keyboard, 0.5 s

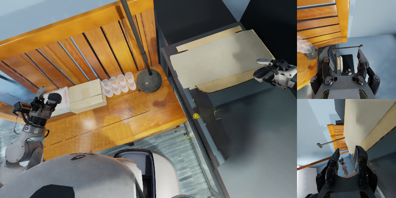R 331 537 309, -54 41 73, 24 91 -33, 43. L -478 558 263, 23 -9 97, -2 -100 -9, 71. Camera 989, -11 93 35, 99 12 0

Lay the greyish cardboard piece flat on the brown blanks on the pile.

esc
